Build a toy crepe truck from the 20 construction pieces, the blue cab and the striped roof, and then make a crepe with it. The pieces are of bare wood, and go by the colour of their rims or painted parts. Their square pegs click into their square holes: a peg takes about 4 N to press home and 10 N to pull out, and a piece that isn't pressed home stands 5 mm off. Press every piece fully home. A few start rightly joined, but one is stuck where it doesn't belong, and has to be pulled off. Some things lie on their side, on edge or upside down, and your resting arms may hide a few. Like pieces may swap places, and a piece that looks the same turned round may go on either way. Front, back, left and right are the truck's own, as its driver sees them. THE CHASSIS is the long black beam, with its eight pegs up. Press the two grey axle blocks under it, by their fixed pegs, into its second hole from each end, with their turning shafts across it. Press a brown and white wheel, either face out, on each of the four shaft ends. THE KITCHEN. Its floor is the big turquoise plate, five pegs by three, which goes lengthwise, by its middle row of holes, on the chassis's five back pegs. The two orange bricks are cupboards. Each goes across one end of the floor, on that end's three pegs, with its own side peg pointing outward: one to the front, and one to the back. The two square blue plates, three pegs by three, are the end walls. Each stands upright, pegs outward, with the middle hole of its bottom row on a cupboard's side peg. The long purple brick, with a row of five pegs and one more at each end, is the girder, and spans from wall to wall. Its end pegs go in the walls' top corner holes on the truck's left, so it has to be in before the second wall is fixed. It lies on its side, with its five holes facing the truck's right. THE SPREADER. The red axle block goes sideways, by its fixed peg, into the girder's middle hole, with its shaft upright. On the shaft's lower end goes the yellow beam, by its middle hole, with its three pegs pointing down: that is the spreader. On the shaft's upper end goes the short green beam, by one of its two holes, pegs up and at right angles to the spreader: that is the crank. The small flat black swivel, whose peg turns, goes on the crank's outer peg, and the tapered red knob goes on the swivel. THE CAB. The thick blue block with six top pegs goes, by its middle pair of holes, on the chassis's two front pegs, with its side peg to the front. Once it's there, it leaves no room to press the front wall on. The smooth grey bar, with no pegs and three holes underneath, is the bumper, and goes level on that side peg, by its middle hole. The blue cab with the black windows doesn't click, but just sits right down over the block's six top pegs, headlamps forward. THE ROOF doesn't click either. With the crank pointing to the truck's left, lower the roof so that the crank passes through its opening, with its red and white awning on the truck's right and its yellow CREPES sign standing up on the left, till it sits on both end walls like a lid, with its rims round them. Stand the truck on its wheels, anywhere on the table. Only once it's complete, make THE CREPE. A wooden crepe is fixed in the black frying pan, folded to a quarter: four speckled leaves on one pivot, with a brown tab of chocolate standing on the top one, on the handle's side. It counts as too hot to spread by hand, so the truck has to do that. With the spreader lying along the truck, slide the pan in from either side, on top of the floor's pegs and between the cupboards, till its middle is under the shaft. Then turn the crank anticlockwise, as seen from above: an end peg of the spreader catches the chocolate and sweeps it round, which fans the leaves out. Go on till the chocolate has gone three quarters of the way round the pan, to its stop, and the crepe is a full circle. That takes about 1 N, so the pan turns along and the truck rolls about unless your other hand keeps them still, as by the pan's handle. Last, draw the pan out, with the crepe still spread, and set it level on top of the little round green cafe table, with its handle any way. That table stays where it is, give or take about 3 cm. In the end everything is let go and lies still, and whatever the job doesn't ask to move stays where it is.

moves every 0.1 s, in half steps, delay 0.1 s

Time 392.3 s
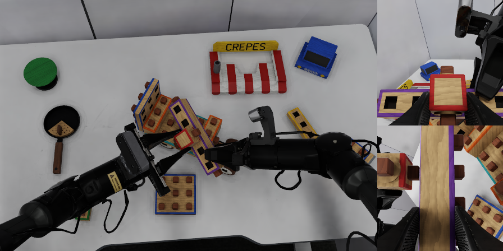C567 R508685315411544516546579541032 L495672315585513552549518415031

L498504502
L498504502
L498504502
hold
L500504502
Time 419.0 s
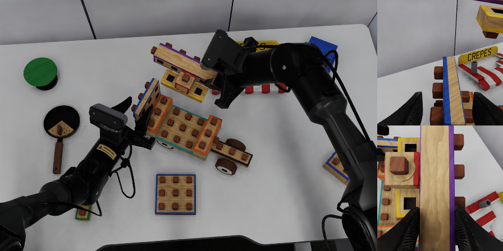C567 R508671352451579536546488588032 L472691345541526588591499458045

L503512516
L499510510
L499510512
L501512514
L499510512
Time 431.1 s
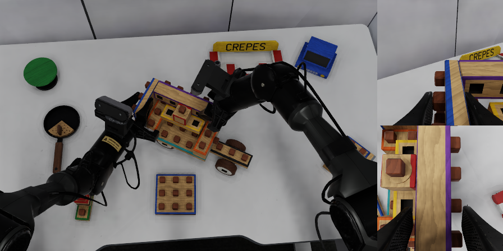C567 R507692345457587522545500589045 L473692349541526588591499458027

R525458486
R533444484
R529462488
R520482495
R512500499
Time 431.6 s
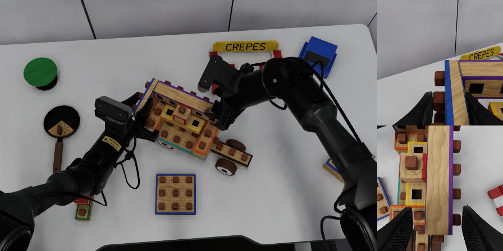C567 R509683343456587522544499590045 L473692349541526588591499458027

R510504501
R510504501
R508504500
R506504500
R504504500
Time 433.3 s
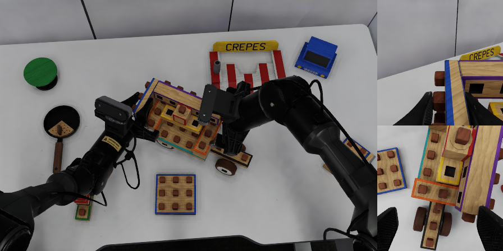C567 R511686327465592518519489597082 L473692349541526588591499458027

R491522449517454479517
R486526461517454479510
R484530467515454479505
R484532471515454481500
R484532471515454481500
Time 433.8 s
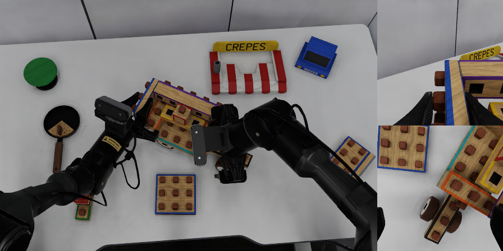C567 R509692317475595516483479596099 L473692349541526588591499458027

R482534471513454481500
R484534473513454479500
R484534473513452479500
R486536473513452481500
R486536473511452481500
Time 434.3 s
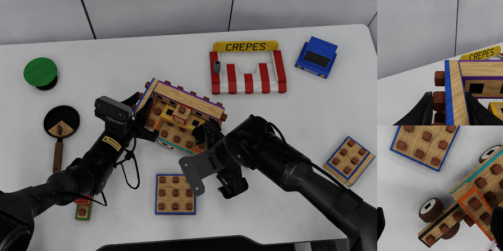C567 R506697311482597517454476586099 L473692349541526588591499458027

R486534473511452481500
R486532473511452481500
R486532473511452481500
R488532473511452481500
R484532475511450481500
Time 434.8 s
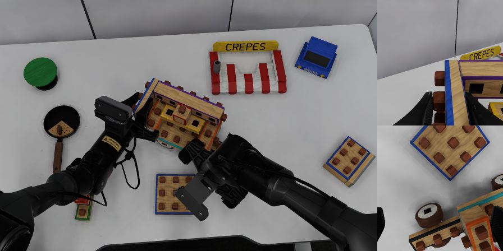C567 R504703304490598520424480562099 L473692349541526588591499458027

R481532479511450481500
R469536486511450483500
R460540492511450483500
R448542495511450483500
R440540500511450483500
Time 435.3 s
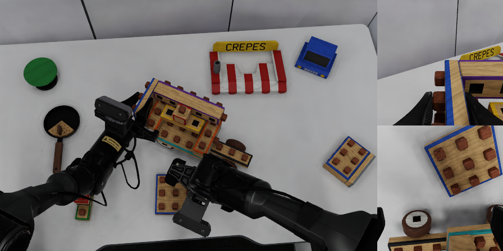C567 R499709301496597523408488537099 L473692349541526588591499458027

R454526501509464491500
R458524499507468490500
R460524498506470492500
R458526495506470492500
R468520496504476494500
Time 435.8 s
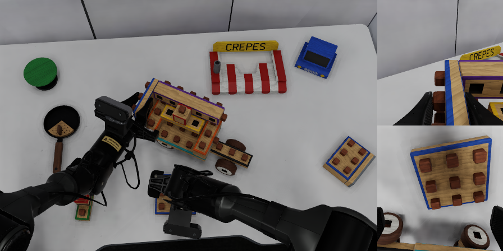C567 R491715301499596526401495514099 L473692349541526588591499458027

R476520499504482496500
R480520501502486498500
R482520501502488498500
R482520499502488498500
R482520499502488500500
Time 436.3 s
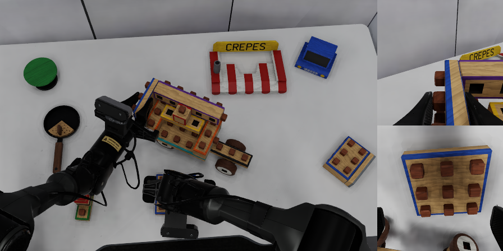C567 R490719301500596527400498508099 L473692349541526588591499458027

R482520499502488500500
R482516499502490500500
R486512497502492500500
R486506497502494500500
R488504497502494502500
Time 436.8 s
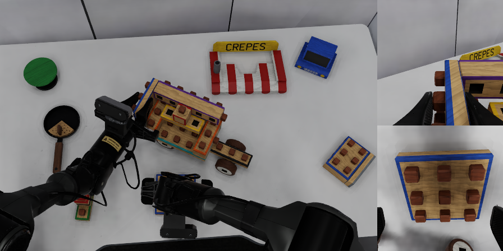C567 R489721302500596528400498506099 L473692349541526588591499458027

R488504495
R490504495
R492504496
R498504498
hold
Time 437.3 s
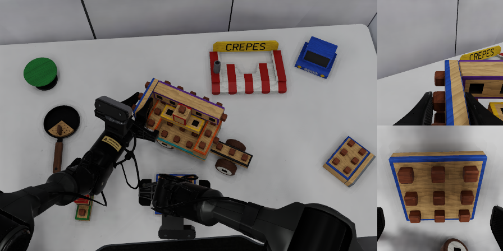C567 R487721301498596528400497504099 L473692349541526588591499458027

hold
hold
hold
R502510500
R502518502
R502520504
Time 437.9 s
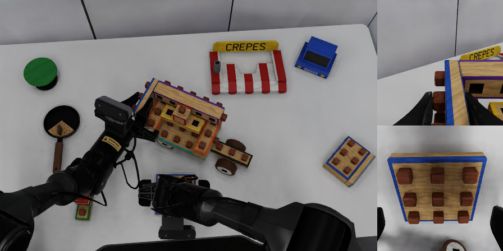C567 R487722301498596528400497503099 L473692349541526588591499458027

R502520506
R502512506
R502512506
R504514506
R504514506
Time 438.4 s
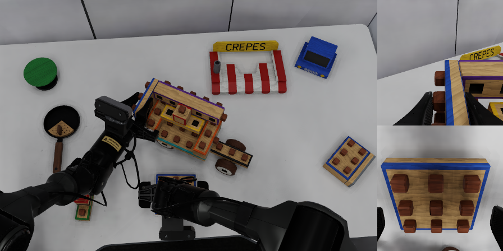C567 R487725301498596528400497501099 L473692349541526588591499458027

R506510506
R506504506
R506502506
R504500506
R506500506
R504500504
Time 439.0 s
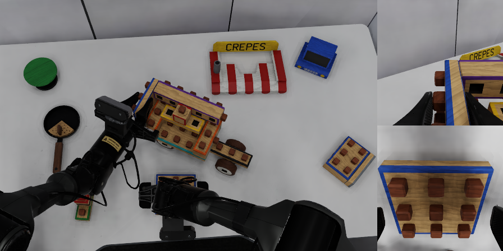C567 R487727302498596528400497501099 L473692349541526588591499458027

hold
hold
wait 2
R498502500
R498504500
R498512502
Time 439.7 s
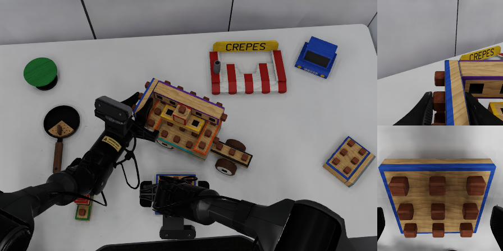C567 R487727302498596528400498503099 L473692349541526588591499458027

R498516506
R498518506
R498516508
R500516506
R500514504
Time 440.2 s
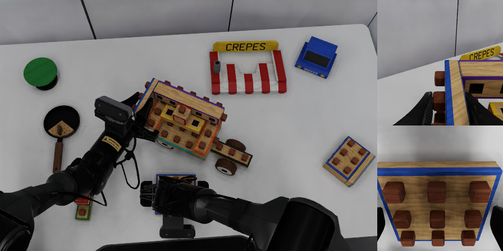C567 R487731303498596528400498503099 L473692349541526588591499458027

R500512504
R500512504
R500508502
R500504502
hold
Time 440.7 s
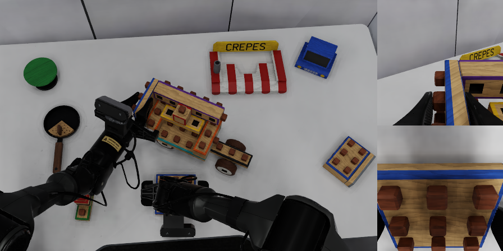C567 R487732304498596528400497503099 L473692349541526588591499458027

hold
R498502500502500500460
R498502500502500500460
R500502498500500500460
R500502498500498500460
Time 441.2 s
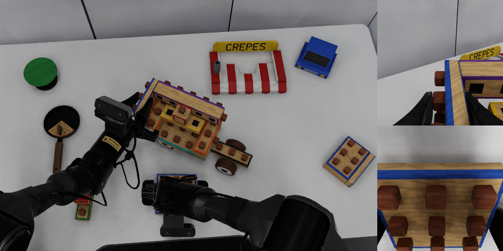C567 R488732304498596528400497504095 L473692349541526588591499458027

R498502498500498500460
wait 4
R500484500
R500466500
R502442502504500504490
R500418506507504512490
R504412506512510525490
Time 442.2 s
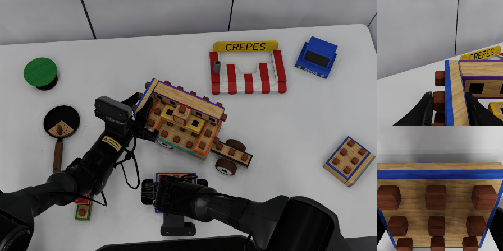C567 R487725305494595531400493502095 L473692349541526588591499458027

R510416505516512533490
R512422503516512541490
R506422502517512547490
R506422498515510549490
R506422492513508551490
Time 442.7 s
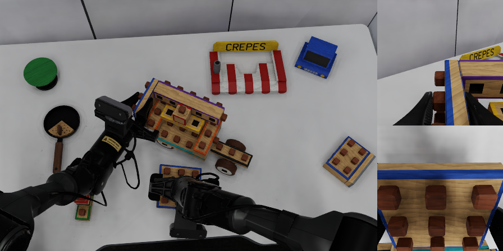C567 R490713303475588541405470506095 L473692349541526588591499458027

R509424483511506553490
R510424475509506553490
R510428467505502552490
R510430463503500554490
R502430464501498554490
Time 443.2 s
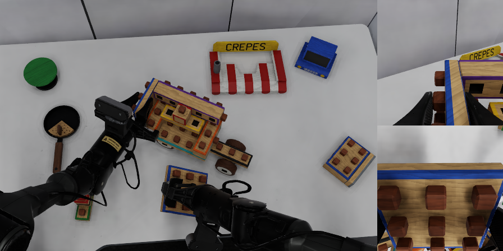C567 R493701297448573545420440505095 L473692349541526588591499458027

R492430467499496554490
R480424475499492552490
R471422480501488552490
R469418480499486552490
R469416476497484552490
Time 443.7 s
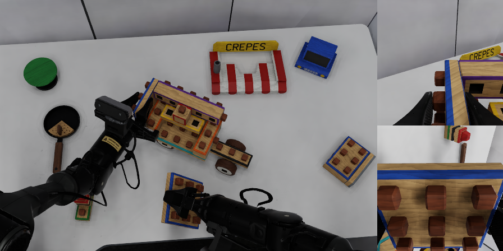C567 R491689290424552539444417501095 L473692349541526588591499458027

R474416468495480550490
R478416461493478548490
R487418453491474546490
R493420447489474543490
R500424440485472541490
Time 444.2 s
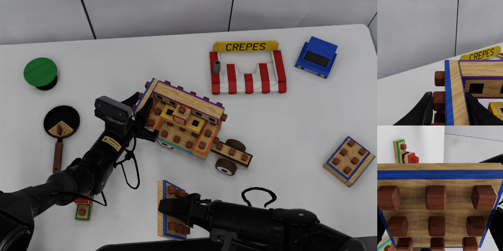C567 R487675280405526519473404500095 L473692349541526588591499458027

R504426434486470539490
R512430433484468535490
R518432431484466533490
R520444443478472527490
R519454457477478521490
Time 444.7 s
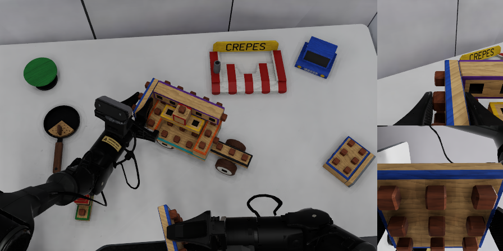C567 R490665266400508495492401509095 L473692349541526588591499458027

R512474499471492512490
R508488533466504504490
R504504560460516498490
R501512576458520495490
R501512584460524496490
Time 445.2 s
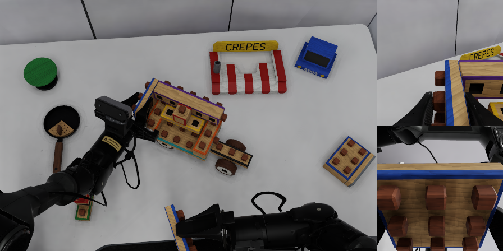C567 R492667273400508497492407535095 L473692349541526588591499458027

R503514586460524498490
R507514587460524498490
R509516589458526499490
R513516589460526500490
R517518587460526502490
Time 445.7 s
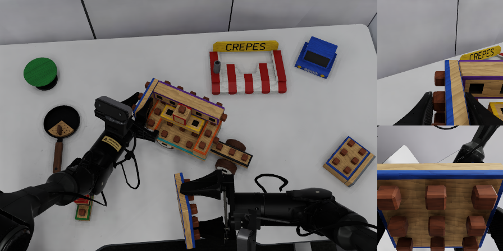C567 R494674287401513508494420560095 L473692349541526588591499458027

R521518587460526502490
R523520586460526504490
R525520582460526506490
R527522580462526506490
R531522578462526506490
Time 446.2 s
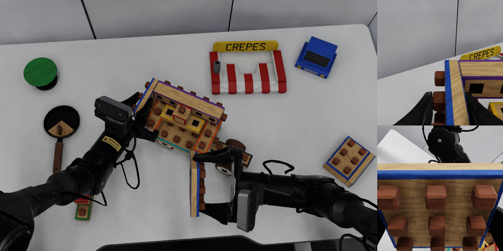C567 R499683302404519520506443582095 L473692349541526588591499458027

R533522578462528506490
R535524576463528508490
R537526574463526508490
R538524570467526508490
R538520564469526508490
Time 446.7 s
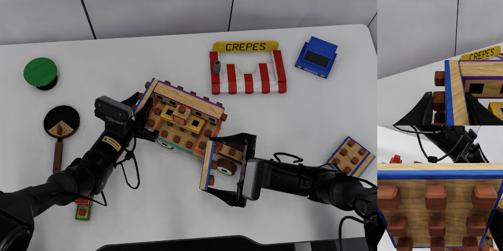C567 R507692315408525530522469593095 L473692349541526588591499458027

R535518556473522508490
R535516554475522509490
R533514550479520509490
R531510546481518509490
R520500537490514505490
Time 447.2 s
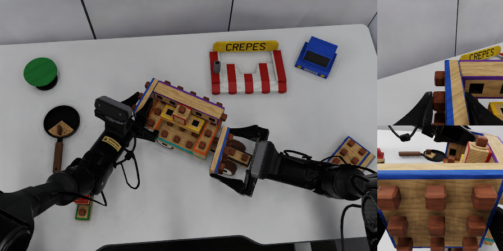C567 R514699322411528536535490593095 L473692349541526588591499458027

R518498535492512505490
R518500533494512506490
R522504533492512505490
R520500531494512506490
R514494527498510504490
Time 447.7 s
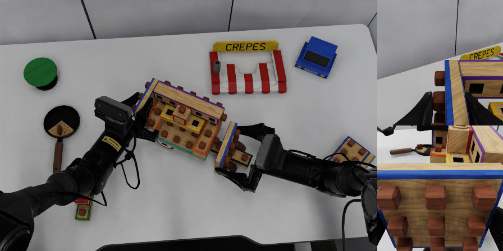C567 R517703325413530539541500591095 L473692349541526588591499458027

R504492528500508504490
R500492530500508504490
R498492534500508504490
R496492536500508504490
R496492530502508502490
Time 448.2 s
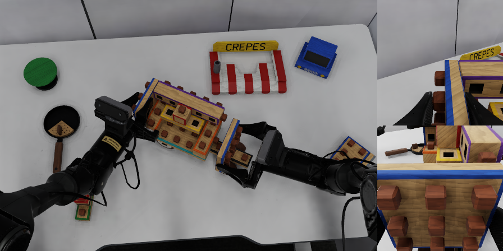C567 R517704328413529540543504590095 L473692349541526588591499458027

R499492524502506500490
R501490522504506500490
R503492520504506500490
R503492520504506500490
R503490520504506500490
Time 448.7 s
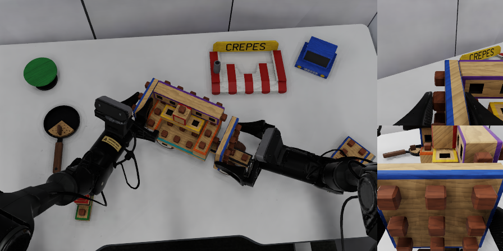C567 R517703329414529541544504589095 L473692349541526588591499458027

R503492516
R501494510
R500496506
hold
hold
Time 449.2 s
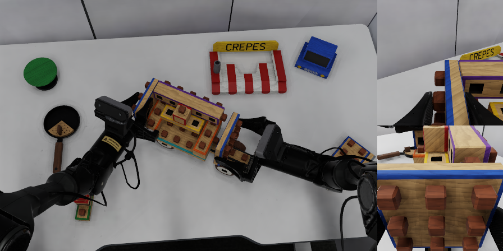C567 R518703331414529543546504589095 L473692349541526588591499458027

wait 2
R496494500502498500490
R492490500502498502490
R492494502
R492498502
R494498502
R496500500
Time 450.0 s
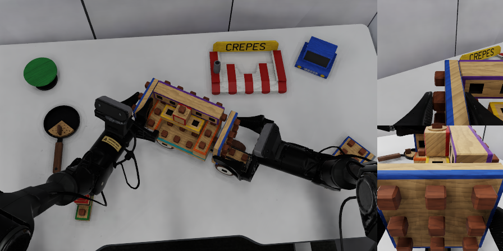C567 R516702331414528543545503589095 L473692349541526588591499458027

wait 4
R498502500
R500504500
R498504502
R498504502
R496500502
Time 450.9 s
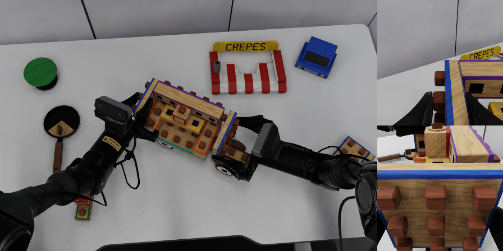C567 R516702331414528543545503589095 L473692349541526588591499458027

hold
hold
R498500502
R498500502
R496502502
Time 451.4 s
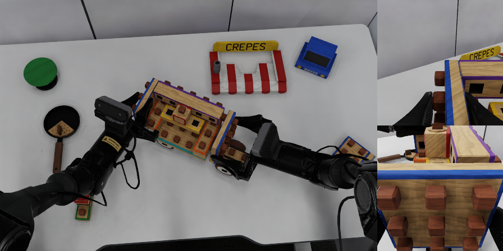C567 R515702331414527543545503589095 L473692349541526588591499458027

R496502502
R496502502
R496502502
R494502504
R496502502
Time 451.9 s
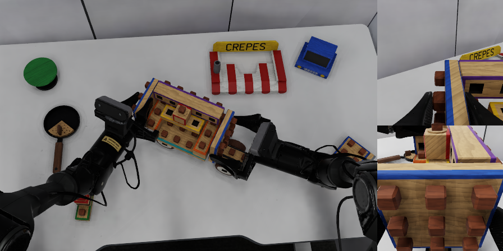C567 R514702332414527543545503589095 L473692349541526588591499458027

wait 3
R488498501502496500490 L519500489500504500490
R480492501504494502490 L537500480500512498490
R474488498506490502490 L556500469500518498490
R470484494508488504490 L573500460498522496490
R466482492508486504490 L587500451498528496490
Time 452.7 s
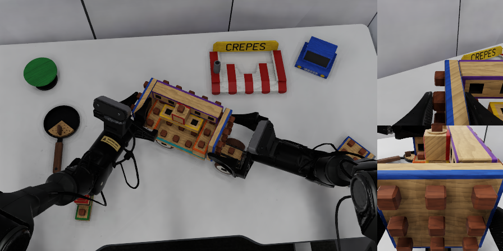C567 R513702333413527542544503590095 L472692349540527588591498459027

R465478490510484507490 L602500442498532496490
R469478488508484506490 L596500446498532496490
R469480488508484506490 L596500446498530496490
R469480486510486507490 L596500446498530496490
R471480486510486507490 L596500446498532496490
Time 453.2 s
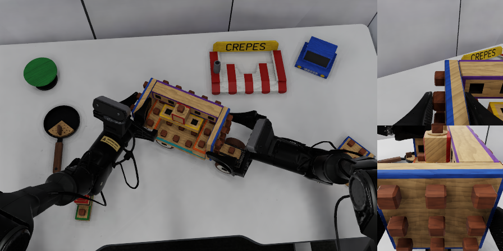C567 R513702333413527541544503590095 L472692349540527588591497459027

R477484489508490504490 L579500457500524498490
R483488489506492502490 L560500468500518498490
R483490489506492502490 L564500468500520498490
R487492491504496502490 L552500473500516500490
R491494491502496500490 L539500480500512500490
R493498492502498500490 L533500484502510500490
R495498492 L533500486502510500490
R496498492500500500490 L527500488502508500490
R498500494 L523500491502506500490
